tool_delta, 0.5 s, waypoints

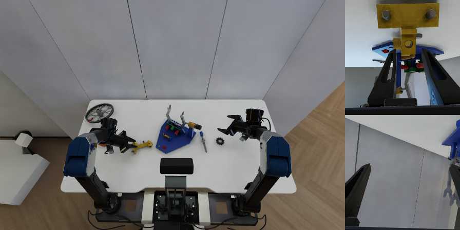R 278 836 523, -56 59 58, -65 12 -75, 96. L -216 890 427, 62 76 20, -30 -1 95, 33. Camera 951, -1 82 57, 100 1 0

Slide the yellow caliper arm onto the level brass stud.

R552418500509527522501 L505499514501501500499
